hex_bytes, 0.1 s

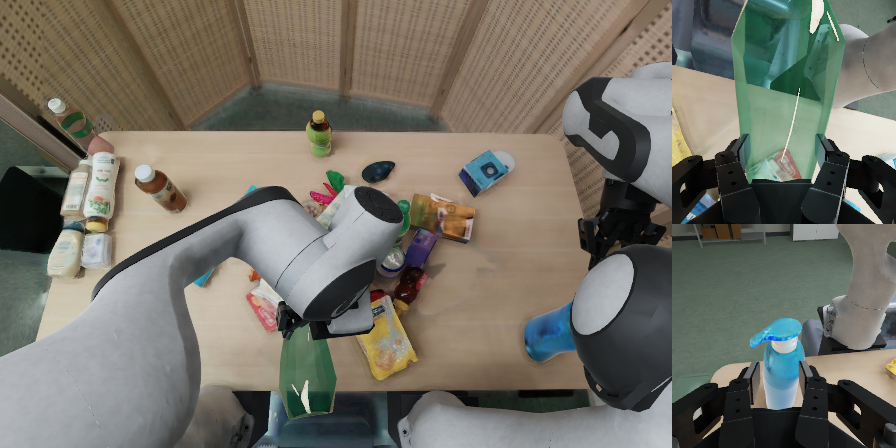R 487 630 157, -6 57 -82, -100 0 7, 36. L -54 689 55, -33 86 -39, -91 -41 -13, 57. Camera 907, 0 93 36, 100 0 0

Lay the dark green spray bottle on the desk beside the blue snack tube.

80080080080080080093C6CB8337A388F8C1667CBE
